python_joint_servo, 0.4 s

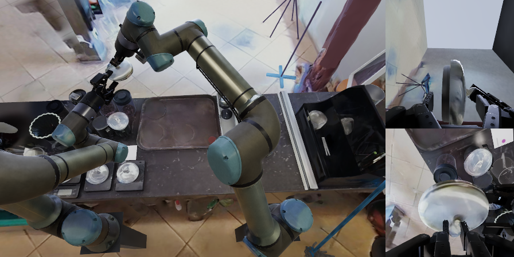R joints 124 -54 44 -111 -74 -25, 588 270 419, 25 51 -82, -90 43 -1, 19. L joints 69 -84 138 -234 -95 91, 547 295 376, 90 -43 0, 0 0 100, 63. Camera -103 1 1059, 50 -3 -87, -5 -100 0
right.servo_j([2.166, -0.945, 0.762, -1.944, -1.292, -0.433])
right.gripper.move(0.019)
left.servo_j([1.207, -1.466, 2.401, -4.077, -1.661, 1.581])
left.gripper.move(0.063)

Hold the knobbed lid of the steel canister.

right.gripper.move(0.000)
left.servo_j([1.205, -1.457, 2.389, -4.075, -1.659, 1.581])
left.gripper.move(0.054)
